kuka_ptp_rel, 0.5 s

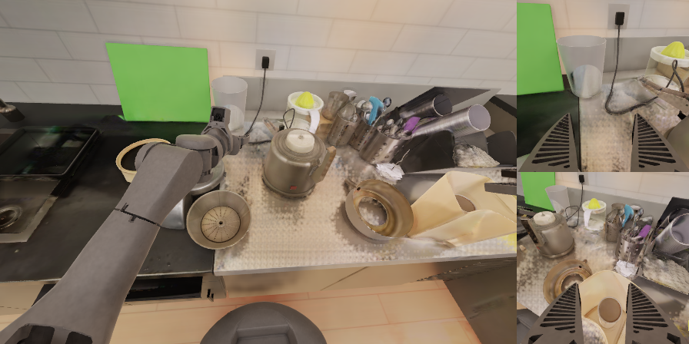R joints -90 -60 58 -108 33 -52 57, 448 -510 259, 64 29 -71, 42 -91 0, 83. L joints 25 17 23 -86 -32 44 13, 770 110 120, 83 -19 -53, -22 -98 2, 103. Camera 230 94 563, 64 -11 -76, -8 -99 7

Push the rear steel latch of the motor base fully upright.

R: GRIP(84.2)
L: PTP_REL {A1 -5.76, A2 -6.85, A3 5.12, A4 17.65, A5 6.32, A6 -11.74, A7 -4.53}
L: GRIP(105.1)
